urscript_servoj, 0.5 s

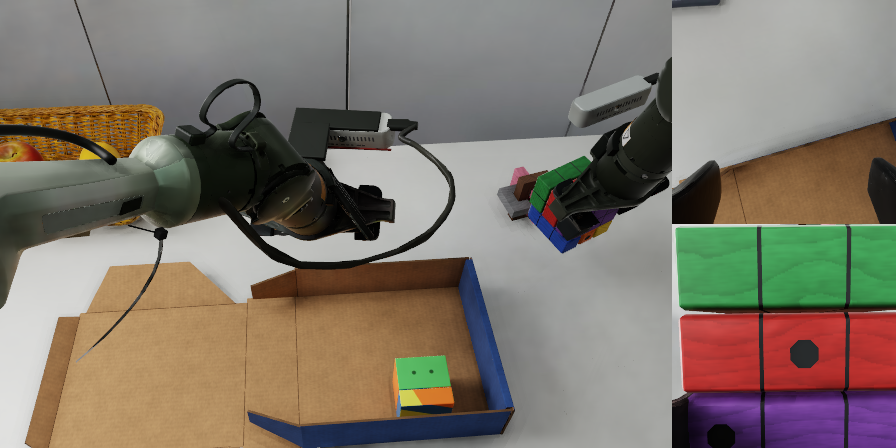R joints 3 100 -63 2 39 -23, 379 -273 135, 28 7 -96, 42 -91 6, 71. L joints -45 102 -69 20 29 -46, 360 25 158, 50 -23 -84, -24 -96 12, 81. Camera -85 41 652, 66 -3 -75, -5 -100 0
servoj([0.0551, 1.7390, -1.0951, 0.0380, 0.6881, -0.3978]) # right
rq_move(74) # right
servoj([-0.7806, 1.7871, -1.2108, 0.3492, 0.5124, -0.8033]) # left
rq_move(47) # left

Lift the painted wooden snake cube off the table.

servoj([0.4123, 1.5817, -1.0970, 0.0780, 0.7181, -0.8360]) # right
rq_move(115) # right
servoj([-0.4392, 1.4153, -0.6835, 0.7381, -0.3431, -0.3351]) # left
rq_move(0) # left
